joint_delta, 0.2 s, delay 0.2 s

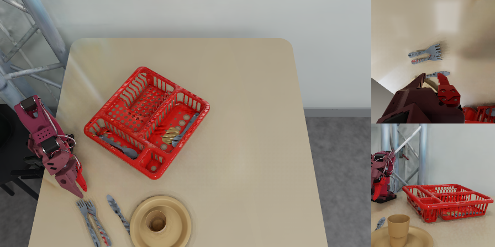R joints 57 -66 73 44 151, 83 -144 68, 29 -54 -79, 10 84 -54, 20. Camera 352 -380 912, 2 44 -90, 100 -6 -1

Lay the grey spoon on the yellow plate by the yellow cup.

R433627364545286499
